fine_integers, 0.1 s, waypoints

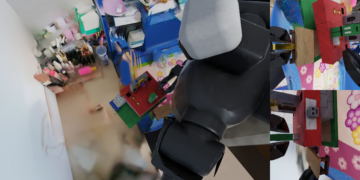R 146 -34 135, 30 81 -50, -94 35 1, 19. L 47 59 32, 68 -46 -57, -56 -83 0, 14. Camera 111 304 1000, 17 -30 -94, -86 -51 0
14620,-3359,13451,-12368,17923,7242,1934,4683,5899,3231,24595,-7478,12824,1400

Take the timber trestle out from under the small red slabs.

18819,-7903,13829,-12390,18316,6137,1925,1219,679,5013,21854,-10057,11626,0
